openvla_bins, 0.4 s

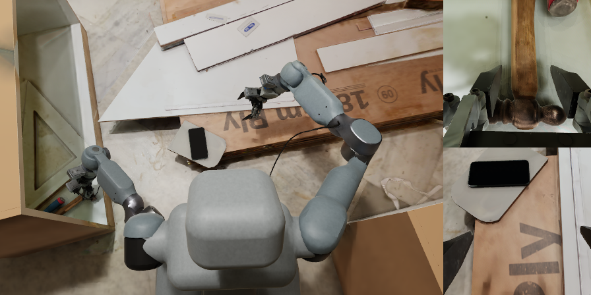R 81 -166 1292, -63 35 69, -18 -93 31, 101. L -656 225 1368, -48 62 62, -63 -73 25, 49. Camera 1367, 0 -32 -95

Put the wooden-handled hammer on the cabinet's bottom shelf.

128 128 128 128 128 128 254 113 99 87 123 126 154 252
